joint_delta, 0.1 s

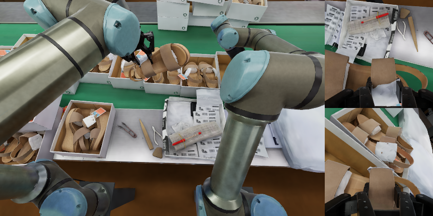R joints 83 -50 73 -94 -136 -116, 655 -445 141, -32 -68 -66, -77 -22 60, 41. L joints 58 -91 92 -101 -105 -46, 479 81 369, 1 -31 -95, -22 93 -30, 40. Camera 75 0 770, 47 3 -88, 3 -100 -1

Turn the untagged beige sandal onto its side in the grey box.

R449472476496645383459 L500500500500500500461
